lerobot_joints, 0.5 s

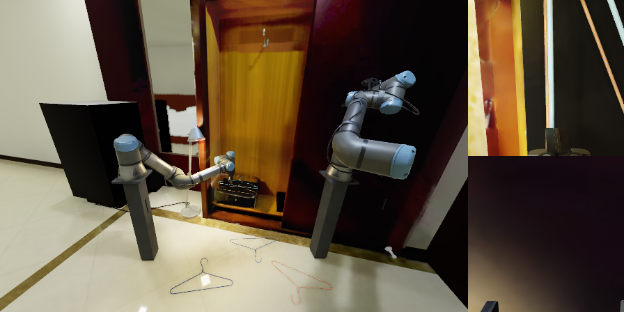R joints -128 -16 -136 -69 133 -26, 148 -697 1091, 87 18 -46, 16 -98 -7, 87. L joints 30 48 -59 -79 -91 226, 495 33 335, 1 0 -100, 96 -28 1, 3. Camera -946 57 1168, 93 -3 -35, -3 -100 2
{"right_j1.pos": -128.3, "right_j2.pos": -16.0, "right_j3.pos": -135.7, "right_j4.pos": -69.3, "right_j5.pos": 132.9, "right_j6.pos": -25.9, "right_grip.pos": 99, "left_j1.pos": 29.7, "left_j2.pos": 47.7, "left_j3.pos": -58.8, "left_j4.pos": -79.4, "left_j5.pos": -91.2, "left_j6.pos": 226.0, "left_grip.pos": 3}

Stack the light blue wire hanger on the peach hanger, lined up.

{"right_j1.pos": -128.3, "right_j2.pos": -16.0, "right_j3.pos": -135.7, "right_j4.pos": -69.3, "right_j5.pos": 132.9, "right_j6.pos": -25.9, "right_grip.pos": 99, "left_j1.pos": 29.8, "left_j2.pos": 48.6, "left_j3.pos": -54.6, "left_j4.pos": -84.2, "left_j5.pos": -91.3, "left_j6.pos": 225.9, "left_grip.pos": 0}
